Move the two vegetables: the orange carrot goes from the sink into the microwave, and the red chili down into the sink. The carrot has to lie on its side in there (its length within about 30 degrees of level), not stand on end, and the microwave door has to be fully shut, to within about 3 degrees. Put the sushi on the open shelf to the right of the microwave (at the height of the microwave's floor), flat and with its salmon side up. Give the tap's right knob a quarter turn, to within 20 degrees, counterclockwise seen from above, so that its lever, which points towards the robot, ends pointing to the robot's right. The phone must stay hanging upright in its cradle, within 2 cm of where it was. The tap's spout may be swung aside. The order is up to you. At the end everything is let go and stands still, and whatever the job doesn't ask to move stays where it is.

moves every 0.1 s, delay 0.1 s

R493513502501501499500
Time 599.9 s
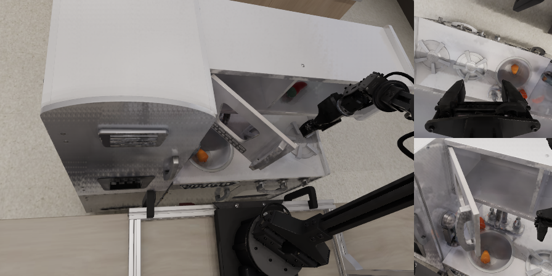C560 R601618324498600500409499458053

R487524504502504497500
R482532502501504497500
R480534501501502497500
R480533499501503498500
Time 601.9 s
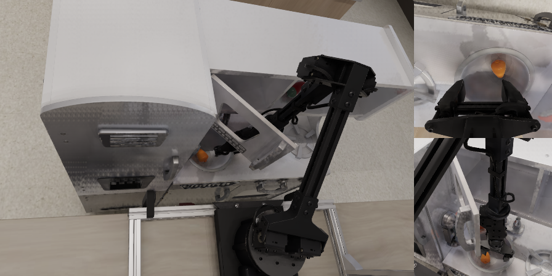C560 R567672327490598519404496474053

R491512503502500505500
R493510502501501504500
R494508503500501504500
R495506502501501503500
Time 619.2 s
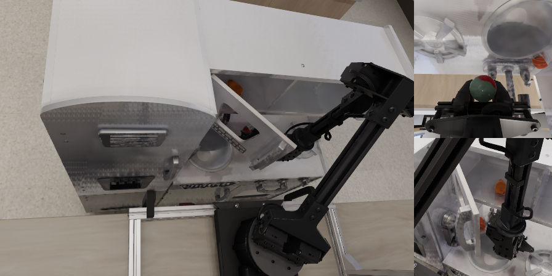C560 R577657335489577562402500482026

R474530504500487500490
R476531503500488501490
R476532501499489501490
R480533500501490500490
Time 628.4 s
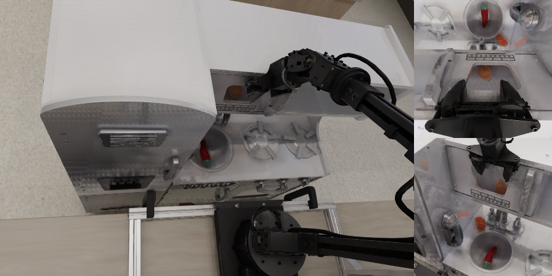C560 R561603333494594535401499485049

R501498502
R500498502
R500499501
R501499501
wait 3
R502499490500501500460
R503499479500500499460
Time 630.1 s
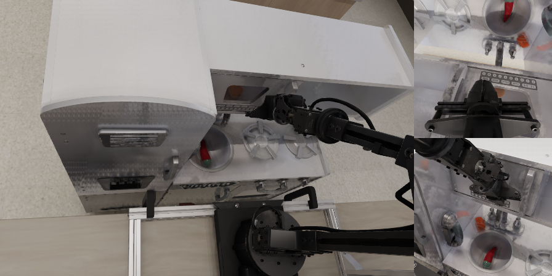C560 R569618329505583555403518483000

R510543489500496502500
R510543490500495505500
R510542490500496506500
R508542494502496507500
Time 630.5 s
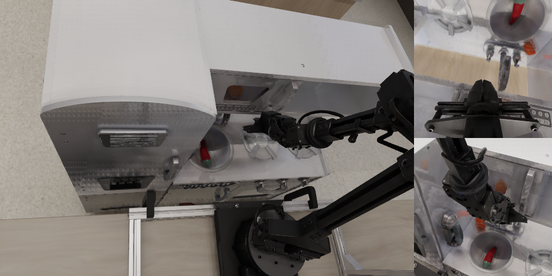C560 R573632330499578562404517477000

R504541498504494508500
R502534498502494506500
R499532501504494507500
R497533508508493508500
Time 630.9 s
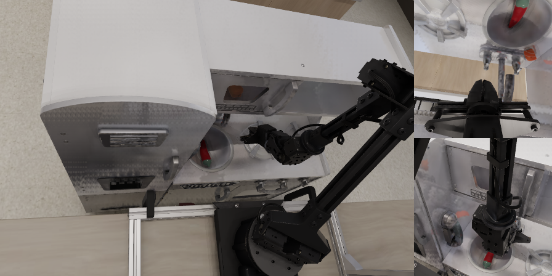C560 R576645333488571570405511472000

R497527502503495506500
R494527502504495507500
R491528509509493508500
R490534510510493509500
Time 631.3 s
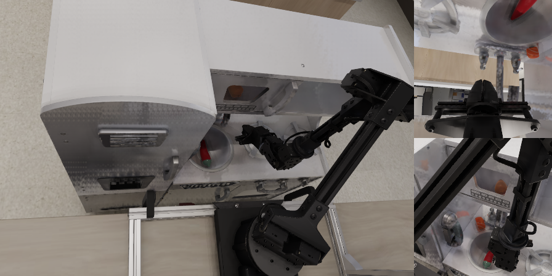C560 R575654339476558578406507465000

R488533508510493510500
R486529509510493510500
R485526509510492510500
R483520512510492510500
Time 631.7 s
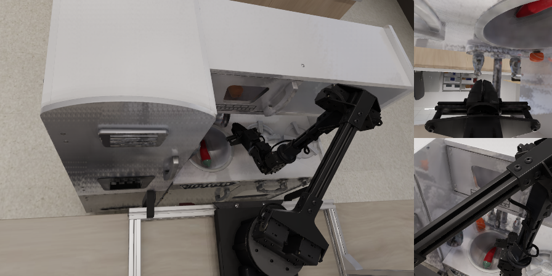C560 R572665345462537585410505457000

R481516514511493510500
R480510515506495507500
R479507514501496504500
R484503515499498502500
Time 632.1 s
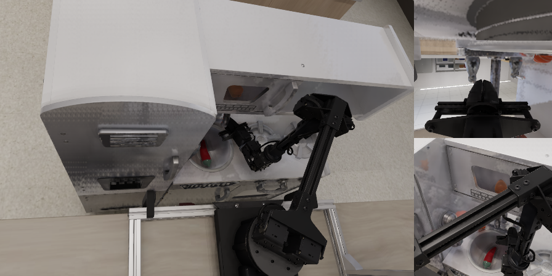C560 R567669353453519586413503451000

R489503515
R501504509496500501500
R511505504496500500500
R509504500497500500500
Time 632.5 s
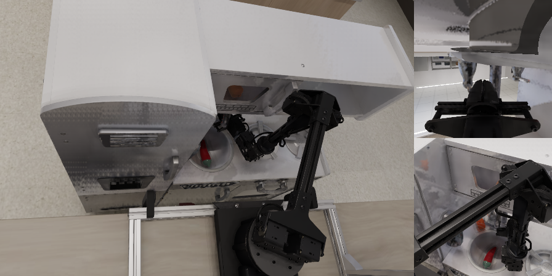C560 R564668359450517585414503449000

R512504500497501500500
R511504500496500500500
R511504501496500500500
R508504499496501500500
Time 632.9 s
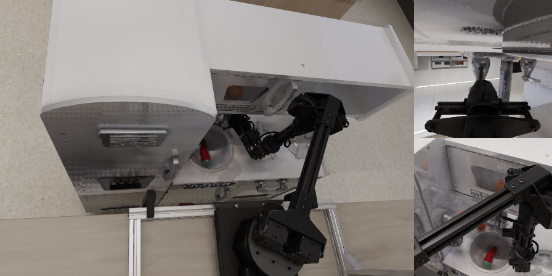C560 R569668361450517585414503449000

R504504500496501500500
R503504502496500501500
R503504503497500501500
R503504503
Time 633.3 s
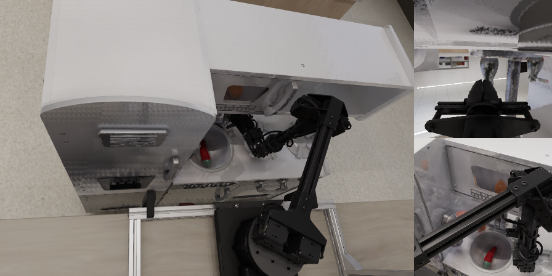C560 R571668363451517585414503450000

R503504502496500500500
R502504501496500500500
R500504498496500500500
R498505497496500500500
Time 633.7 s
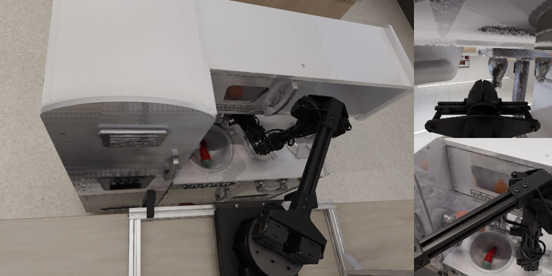C560 R573668365451516586413503450000

R498505496496499500500
R498505496496499501500
R498505496496500501500
R498503497
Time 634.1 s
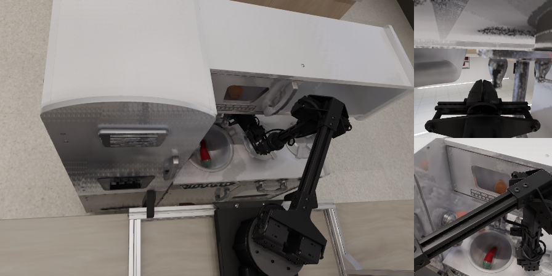C560 R573669365451518585414503450000

R498502497
hold
R499501499
hold
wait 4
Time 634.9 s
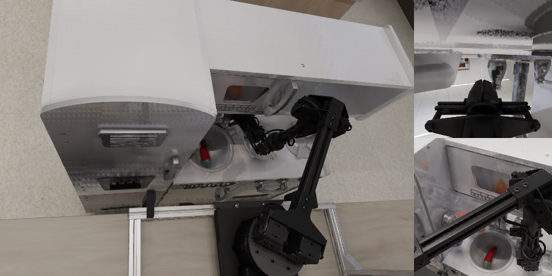C560 R573669364451519585413502450000

R507498489
R513496478
R513496478496501504500
R511496486493503509500
R501495490491502512500
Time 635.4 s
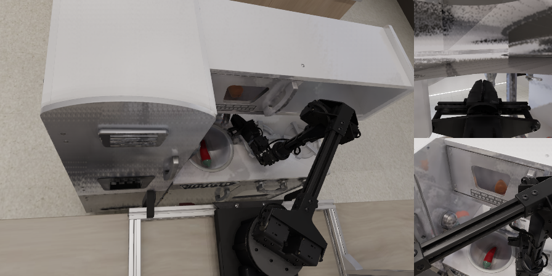C560 R576671356452522585413493452000

R495497489489501513500
R490498486488501514500
R489498486488502514500
R487499484488502514500
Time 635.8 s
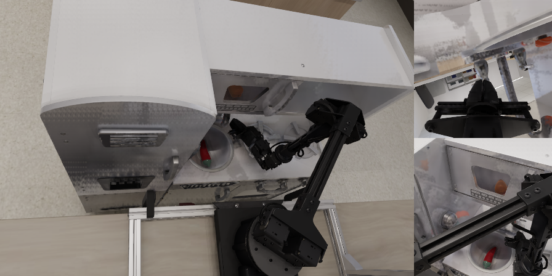C560 R574670351449526582415468458000

R486499484489501514500
R485498485489501514500
R483498485488501514500
R482497485488502515500
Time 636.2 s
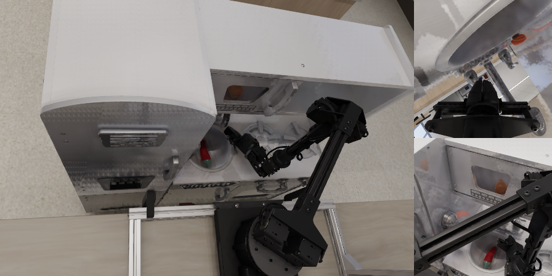C560 R569671344447531579423444470000

R482497485489502515500
R482497487489502514500
R481496489488502514500
R480495492489503515500
